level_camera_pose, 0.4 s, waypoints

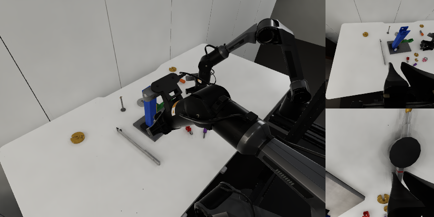R 183 671 754, 1 100 0, 99 -1 15, 20. L -3 395 363, -40 76 51, 76 -3 64, 26. Camera 686, 0 69 72, 100 0 0
R546668438501600500599499515020 L499599341460576551576497564026

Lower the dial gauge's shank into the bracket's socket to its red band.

R545668439501600500599499515008 L499599341460576551576497564027
